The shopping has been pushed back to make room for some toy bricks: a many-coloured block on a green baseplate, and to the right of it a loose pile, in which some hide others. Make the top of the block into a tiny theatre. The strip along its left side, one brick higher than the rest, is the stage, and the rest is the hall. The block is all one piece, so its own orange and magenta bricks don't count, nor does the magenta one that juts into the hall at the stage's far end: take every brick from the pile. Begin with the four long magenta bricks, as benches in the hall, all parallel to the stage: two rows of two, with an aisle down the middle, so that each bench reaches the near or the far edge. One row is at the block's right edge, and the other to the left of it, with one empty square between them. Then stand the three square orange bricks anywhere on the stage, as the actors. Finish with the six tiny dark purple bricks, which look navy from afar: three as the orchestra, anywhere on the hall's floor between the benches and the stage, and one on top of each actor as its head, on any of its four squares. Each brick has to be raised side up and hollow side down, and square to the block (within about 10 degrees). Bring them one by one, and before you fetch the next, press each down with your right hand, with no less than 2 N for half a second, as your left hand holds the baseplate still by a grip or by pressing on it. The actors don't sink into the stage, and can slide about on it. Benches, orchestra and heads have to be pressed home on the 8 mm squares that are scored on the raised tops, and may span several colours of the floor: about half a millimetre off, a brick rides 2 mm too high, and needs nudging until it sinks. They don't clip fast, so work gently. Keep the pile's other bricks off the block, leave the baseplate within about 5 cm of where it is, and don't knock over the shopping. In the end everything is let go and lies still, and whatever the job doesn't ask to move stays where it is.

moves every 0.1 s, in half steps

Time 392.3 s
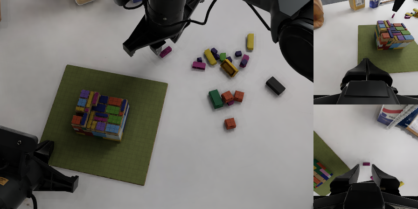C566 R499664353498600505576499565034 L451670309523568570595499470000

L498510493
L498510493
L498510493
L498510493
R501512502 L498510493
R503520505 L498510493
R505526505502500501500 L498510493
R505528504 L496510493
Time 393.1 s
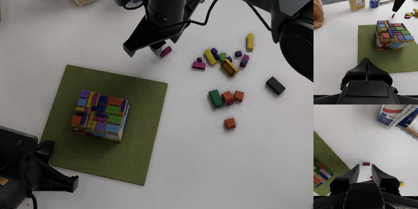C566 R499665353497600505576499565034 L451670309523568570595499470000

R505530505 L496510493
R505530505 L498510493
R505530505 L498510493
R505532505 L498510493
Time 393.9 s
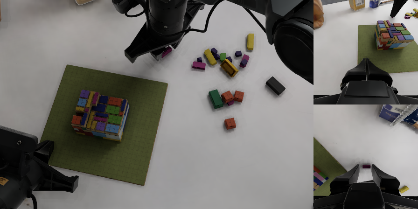C566 R499669353497600505576499565034 L451670309523568570595499470000

R505512505 L498510493
R505512505 L498510493
R505510504 L498510493
R503508503500500500478 L498510493
R502504501500500500478 L498510493
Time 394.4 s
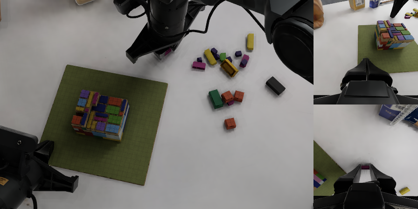C566 R499670353497600505576499565023 L451670309523568570595499470000

R500502500500500500488 L498510493
R500502500500500500490 L496510493
R500500500500500500490 L496510493
R500500500500500500490 L498510493
L498510493
L498510493
L498510493
L498510493
L498510493
L498510493
L498510493
L498510493
L498510493
L496510493
L496510493
L498510493
L498510493
R501490498 L498510493
R502480499 L498510493
R495460480499486502490 L498510493
R490440462499470502490 L498510493
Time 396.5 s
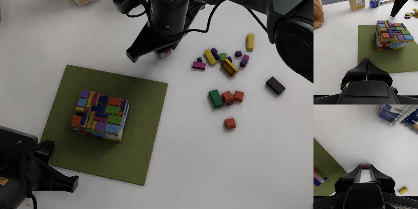C566 R499669353497600505575499566022 L451670309523568570595499470000

R479426432501460504490 L498510493
R472424405501456504490 L498510493
R467436393499460504490 L498510493
R470446398499466504490 L496510493
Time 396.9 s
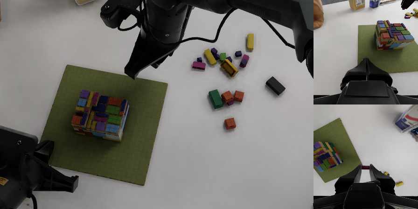C566 R496658343493600506560500580022 L451670309523568570595499470000

R475456410499472504490 L498510493
R476460413499474502490 L498510493
R477462411498474501490 L498510493
R477466411498474501490 L496510493
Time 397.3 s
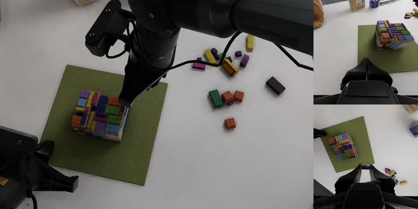C566 R492652328490599505546501589022 L451670309523568570595499470000

R480472416497474503490 L498510493
R483478427499476504490 L498510493
R486482438499478502490 L498510493
R487484449499482502490 L498510493
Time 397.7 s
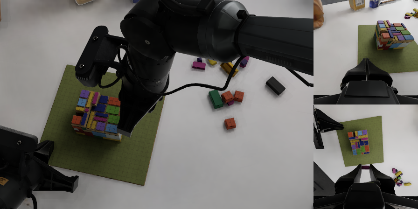C566 R490650317489599502534502594022 L451670309523568570595499470000

R488486459499486504490 L496510493
R491492466499488504490 L498510493
R491496473499488504490 L498510493
R490498475501490502490 L498510493
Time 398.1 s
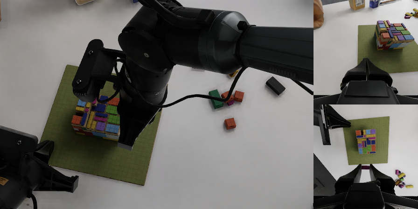C566 R489650313488599501529503596022 L451670309523568570595499470000

R490498476501490502490 L496510493
R488498476501490504490 L498510493
R489498478501490504490 L498510493
R490496483501492504490 L498510493
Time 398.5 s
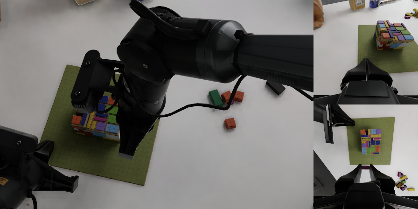C566 R489651310488599500524503597022 L451670309523568570595499470000

R493492488501494502490 L496510493
R494490492 L496510493
R494490492 L498510493
R494490492 L498510493
R494490492 L498510493
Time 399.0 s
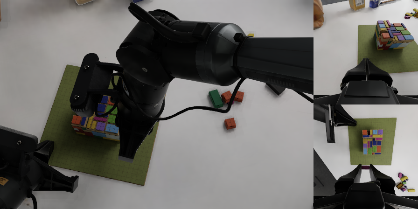C566 R488651310488599500523503597022 L451670309523568570595499470000

R495492495 L498510493
R497494497 L498510493
R498496499 L498510493
L498510493
L498510493
L498510493
L498510493
L498510493
L498510493
L498510493
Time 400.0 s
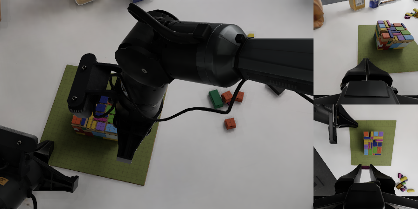C566 R487650309486599501522502597022 L451670309523568570595499470000

R491508510 L498510493
R482518520 L498510493
R475524524 L498510493
R476530520 L496510493
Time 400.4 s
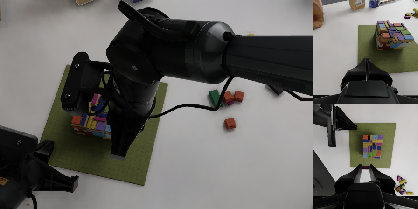C566 R484652311487599501521502598022 L451670309523568570595499470000

R480526519 L498510493
R485524519 L498510493
R487522517 L498510493
R488522515 L496510493
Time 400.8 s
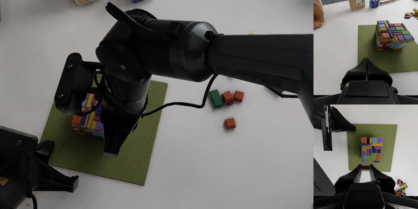C566 R482654312488599500520502598022 L451670309523568570595499470000

R490520514 L498510493
R492516508 L498510493
R493514502 L498510493
R494514500 L498510493
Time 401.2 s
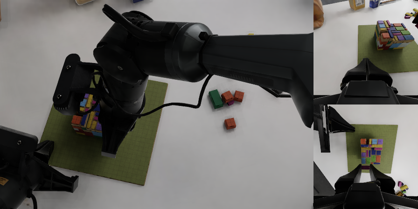C566 R481656313487599500521502598022 L451670309523568570595499470000

R494514498 L498510493
R496514499 L496510493
R498514499 L498510493
R498514499 L498510493
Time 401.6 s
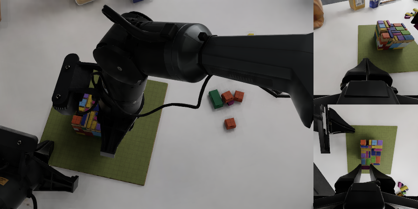C566 R481656313487599501521502598022 L451670309523568570595499470000

R500514500 L498510493
R500510500 L498510493
R501506498 L496510493
L496510493
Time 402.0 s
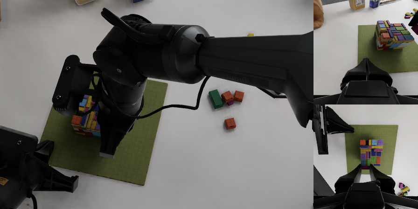C566 R481657313487599501522502598022 L451670309523568570595499470000

L498510493
L498510493
L498510493
L498510493
L498510493
L498510493
R500506500 L498510493
R498510499 L498510493
R499514498 L496510493
R499514498 L496510493
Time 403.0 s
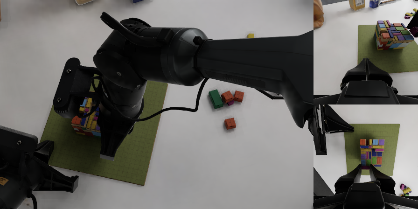C566 R481659313487599501522502598022 L451670309523568570595499470000

R498510499 L498510493
R500506500 L498510493
R500504500 L498510493
R500504500 L498510493
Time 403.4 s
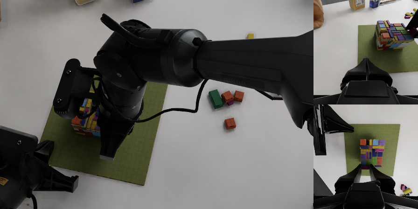C566 R480659313486599501522502598022 L451670309523568570595499470000

R500504500 L498510493
R500504500 L498510493
R500504500 L498510493
R501504498 L498510493
R500504500 L498510493
L498510493
R502504499 L498510493
L498510493
L498510493
L496510493
L496510493
L498510493
R501502498 L498510493
R498502499 L498510493
R496502499 L498510493
R497502497 L498510493
R495502495 L498510493
R496502493 L498510493
R496502491 L498510493
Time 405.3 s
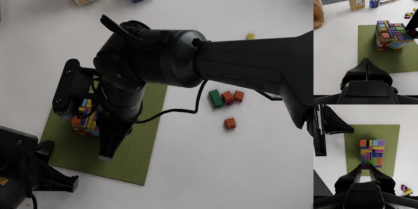C566 R480659312486599501522502597022 L451670309523568570595499470000

R496502493 L498510493
R495502495 L498510493
R495502495 L498510493
R497502495 L498510493
R497500495 L496510493
R497500495 L496510493
R497502495 L498510493
R497500497 L498510493
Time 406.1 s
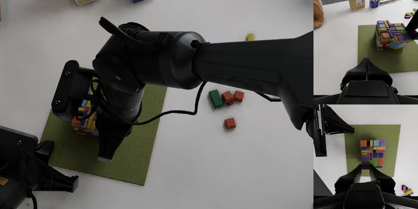C566 R480660312486599501522502597022 L451670309523568570595499470000

R497500497 L498510493
R497500497 L498510493
R497500497 L498510493
R497500497 L498510493
R497500497 L498510493
R497500497 L498510493
R497500497 L498510493
R500500500 L498510493
R501498502 L498510493
L498510493
L498510493
L498510493
L498510493
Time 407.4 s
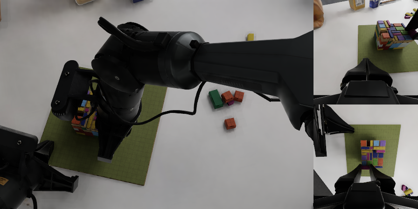C566 R480660312486599501522502597022 L451670309523568570595499470000

R501498502498498499514 L496510493
R499498502498498499514 L496510493
R501498502500500500510 L498510493
R501496504 L498510493
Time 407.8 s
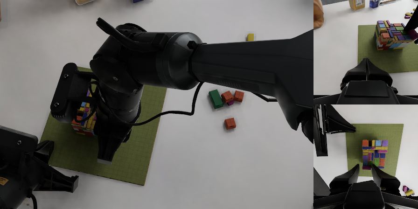C566 R479660311487599500521503598035 L451670309523568570595499470000

R500496506 L498510493
R501496504 L498510493
R499490504 L498510493
R499484502 L498510493
R499478502 L498510493
R499472502 L496510493
R499472502 L496510493
R499474504 L498510493
R497476503 L498510493
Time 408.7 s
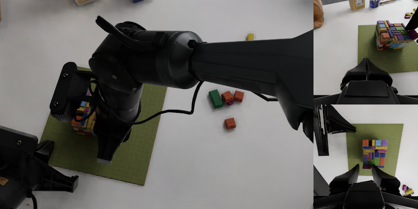C566 R480659311488599499521503598035 L451670309523568570595499470000

R497478503 L498510493
R496478505 L498510493
R496478505 L498510493
R497482503 L498510493
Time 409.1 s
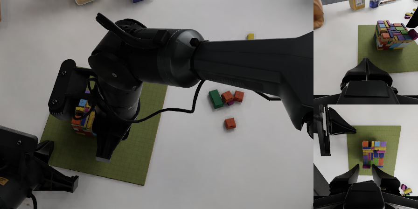C566 R479658311487599500521503598035 L451670309523568570595499470000

R499490502 L498510493
L498510493
L498510493
L498510493
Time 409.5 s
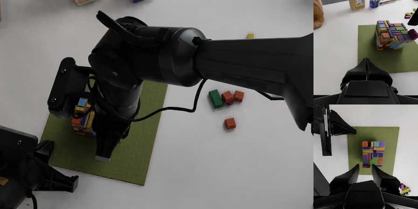C566 R479657311486599500521502598035 L451670309523568570595499470000

L498510493
L498510493
L496510493
L498510493
R501500502500500500464 L498510493
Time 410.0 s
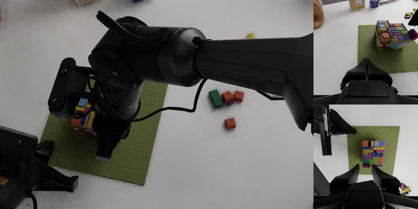C566 R479657311487599500521503598028 L451670309523568570595499470000

R505500505500500500464 L498510493
R507500506500500500479 L498510493
R507500506 L496510493
R507502504 L498510493
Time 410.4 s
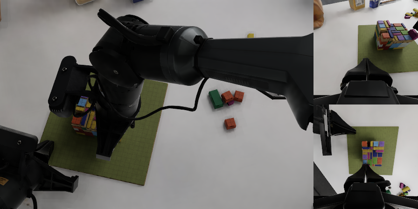C566 R480656312486599501522502598000 L451670309523568570595499470000

R506502502 L498510493
R506508502 L498510493
R504514501 L498510493
R502518501 L498510493
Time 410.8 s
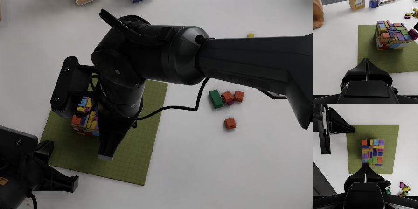C566 R480657312487599500522503598000 L451670309523568570595499470000

R500520500 L498510493
R498522501 L496510493
R498526501 L498510493
R498522501 L498510493
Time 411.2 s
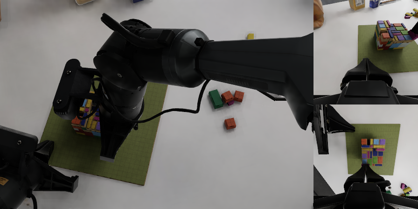C566 R481658312487599501522502598000 L451670309523568570595499470000

R498516499 L498510493
R498516499 L498510493
R498516499 L496510493
R498516499 L496510493
R498516499 L498510493
R498516499 L498510493
R498514499 L498510493
R498514499 L498510493
R498514501 L498510493
R498514501 L498510493
R498514499 L498510493
R498514501 L498510493
R499514502 L498510493
R500514500 L498510493
R498514501 L498510493
R498514501 L496510493
R499492502 L496510493
R501472502 L498510493
R501474502 L498510493
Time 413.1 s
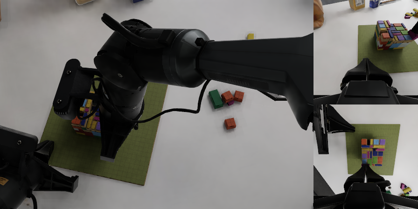C566 R481658312487599501521502598000 L451670309523568570595499470000

R502478501 L498510493
R501474502498516499500 L498510493
R503470503499530498500 L498510493
R509468513501544498525 L498510493
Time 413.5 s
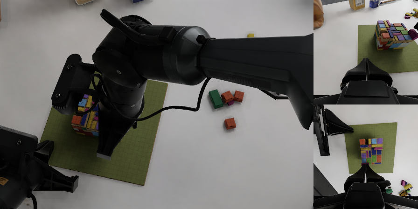C566 R481656312488599501530503595004 L451670309523568570595499470000

R516468519501548498525 L498510493
R522472525501548498517 L498510493
R529476529501548498500 L498510493
R536482537501550498500 L498510493
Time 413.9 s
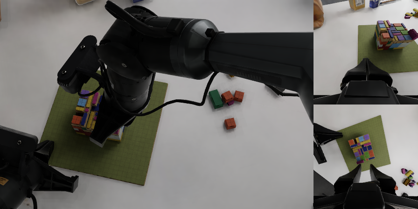C566 R484654316490599504554502584024 L451670309523568570595499470000

R541486538499550498500 L498510493
R547490540499550496500 L496510493
R549494542499550496500 L496510493
R550496543499548498500 L498510493
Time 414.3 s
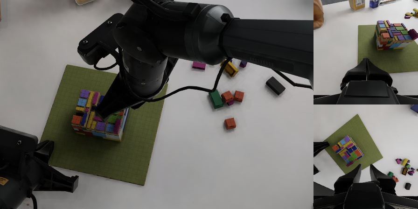C566 R490654323492599506574501567024 L451670309523568570595499470000

R552498545499548498500 L498510493
R554500546499548498500 L498510493
R556502546499550498500 L498510493
R556506546499550498500 L498510493
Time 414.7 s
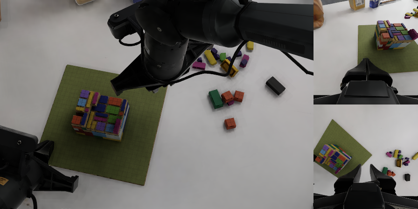C566 R499655330496600507589501545024 L451670309523568570595499470000

R553506548499548498500 L498510493
R549508547499548498500 L498510493
R546514544499548498500 L498510493
R543518541499550498500 L498510493
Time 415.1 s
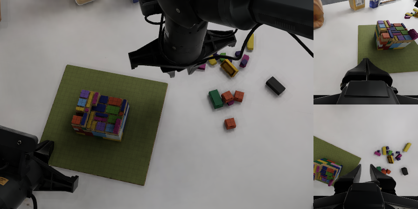C566 R506657337499600506598500519024 L451670309523568570595499470000

R539518538498548499500 L498510493
R527512528500534500500 L498510493
R523510523500530500500 L498510493
R519512520500530500500 L498510493
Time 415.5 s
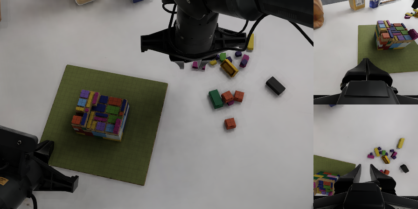C566 R510660341500600506600500501024 L451670309523568570595499470000

R520512518499530498500 L498510493
R517512515499526498500 L498510493
R513512514501518498500 L498510493
R511510513500514500500 L498510493
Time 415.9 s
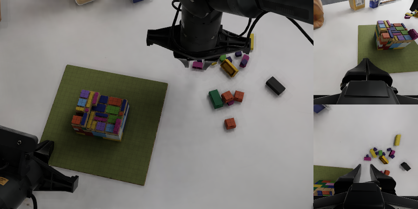C566 R513663343502600505599499487024 L451670309523568570595499470000

R509510513500514500500 L498510493
R509512511500514500500 L498510493
R508508508500512500500 L496510493
R505504505500506500500 L498510493
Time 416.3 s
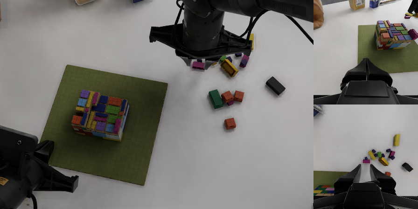C566 R514665344501600505598499481024 L451670309523568570595499470000

R503500503 L498510493
L498510493
L496510493
L498510493
L498510493
L498510493
L496510493
L498510493
L498510493
L498510493
L496510493
L496510493
R499508502496502501500 L498510493
